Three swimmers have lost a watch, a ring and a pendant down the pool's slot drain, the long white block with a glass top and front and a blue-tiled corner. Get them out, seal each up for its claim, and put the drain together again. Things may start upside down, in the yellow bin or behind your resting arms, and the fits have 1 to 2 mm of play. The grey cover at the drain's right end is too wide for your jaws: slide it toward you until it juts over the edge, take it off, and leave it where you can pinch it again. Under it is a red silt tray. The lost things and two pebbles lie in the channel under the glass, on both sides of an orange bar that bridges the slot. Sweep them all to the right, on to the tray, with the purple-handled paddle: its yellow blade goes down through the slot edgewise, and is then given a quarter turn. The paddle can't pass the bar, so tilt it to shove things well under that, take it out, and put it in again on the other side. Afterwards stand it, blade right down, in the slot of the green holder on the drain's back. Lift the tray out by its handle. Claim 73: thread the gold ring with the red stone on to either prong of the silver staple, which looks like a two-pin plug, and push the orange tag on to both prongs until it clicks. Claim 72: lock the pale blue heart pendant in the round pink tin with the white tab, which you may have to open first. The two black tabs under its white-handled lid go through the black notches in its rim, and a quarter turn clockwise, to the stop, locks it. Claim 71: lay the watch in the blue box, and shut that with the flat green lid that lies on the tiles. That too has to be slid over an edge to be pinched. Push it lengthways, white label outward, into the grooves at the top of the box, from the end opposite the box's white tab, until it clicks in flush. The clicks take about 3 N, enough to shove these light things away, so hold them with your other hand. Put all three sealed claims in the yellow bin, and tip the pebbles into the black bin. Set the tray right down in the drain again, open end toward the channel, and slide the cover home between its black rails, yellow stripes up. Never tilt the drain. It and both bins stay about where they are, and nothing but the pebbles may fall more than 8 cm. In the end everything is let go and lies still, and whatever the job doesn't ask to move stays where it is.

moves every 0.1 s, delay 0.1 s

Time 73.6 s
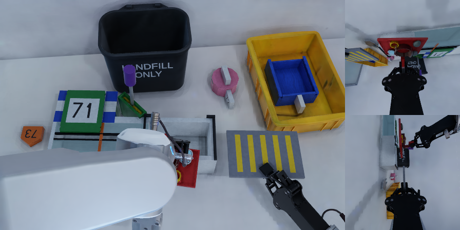C559 R542661319443499582500400499006e620604226 L496653324511582556402500518008e415577263

L484510467500508500492
L489506480500504500492
L490512484500504500492
L487519482501506500492
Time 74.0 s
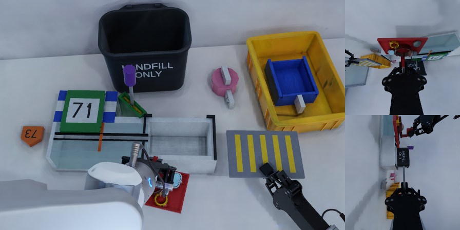C559 R542661319443499582500400499006e620604226 L492655317515581556403500525008e408577259

L484525477499506500492
L487527482499506500492
L490525488500505500492
L492521491499503501492
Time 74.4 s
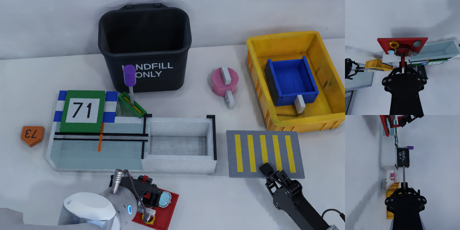C559 R542661319443499582500400499006e620604226 L486666310520581555406500534008e402581257

L495517494
L498515496500502500492
L498514497
L498510498
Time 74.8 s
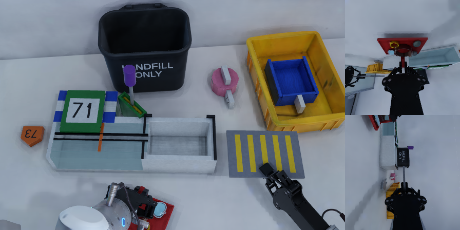C559 R542661319443499582500400499006e620604226 L485671308521582554407500536008e401583256

L498508499
L499508500
L499509500
L500508500
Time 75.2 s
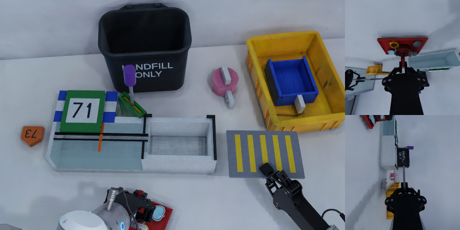C559 R542661319443499582500400499006e620604226 L485675308521582554407500536008e401585256

L501508500
L501505500
L501504499
L500503498
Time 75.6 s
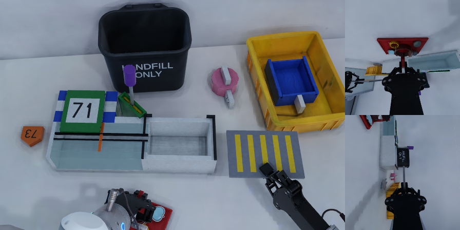C559 R542661319443499582500400499006e620604226 L485676309521581554407500536008e402585257

L500503498
L500503498
L500503498
L500503498
L500503498
L500502498
L500502498
L500502498
L500502498
L500502498
L500502498
L500502498499500500520
L500502498499500500520
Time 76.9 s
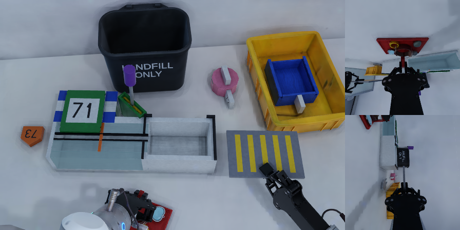C559 R542661319443499582500400499006e620604226 L485677308521582553407500536016e402586257

L500499500500501500517
L501496502501500500505
L500496503
L501496504
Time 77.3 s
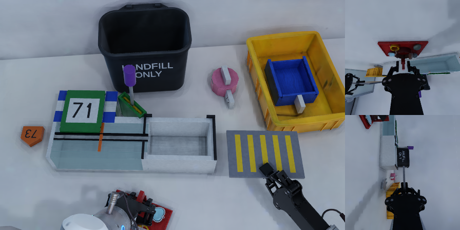C559 R542661319443499582500400499006e620605226 L485677307520582553407500536027e402586257

L501496503
R485501501 L501485503500498497500
R470502502 L500474503499496496500
R470501500500499502495 L500473506500497496500
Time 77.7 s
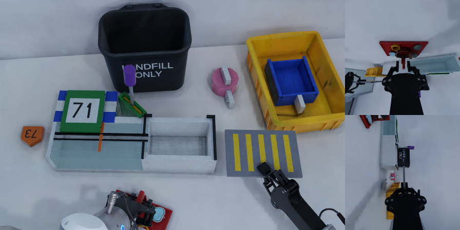C559 R535662320444499583500400499006e619607229 L485673307521583551406504533027e400585256

R470500500 L499478505500495495500
R467500502499500502494 L498482503497492492500
R461499501499499503495 L498481503497491492500
R461498501 L497479504497491492500
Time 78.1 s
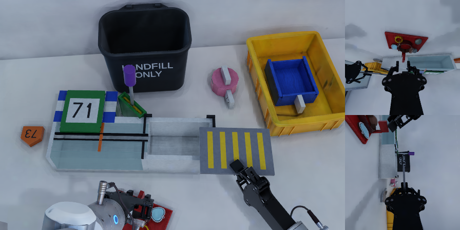C559 R525661321444498583502400499006e615612234 L484669306524584549404513524027e397583253

R461497501500499502494 L496479502497491492500
R461495501 L495478503498490492500
R461500501500499503495 L495479502497489492500
R462504502e478524512 L496479502496488491500
